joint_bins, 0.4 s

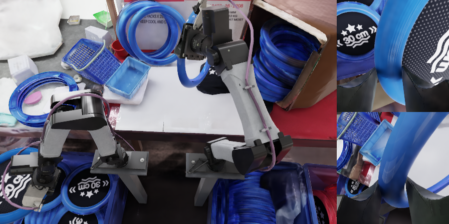R joints 21 61 82 -48 -12 20, 259 -42 365, 75 50 -44, 34 -86 -39, 35. L joints 110 85 30 -6 -9 -70, -93 473 0, -30 40 -87, 3 91 41, 35. Camera -308 -41 867, 54 5 -84, 5 -100 -3

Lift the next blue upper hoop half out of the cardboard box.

118 127 121 146 106 150 0 124 177 119 183 124 126 0
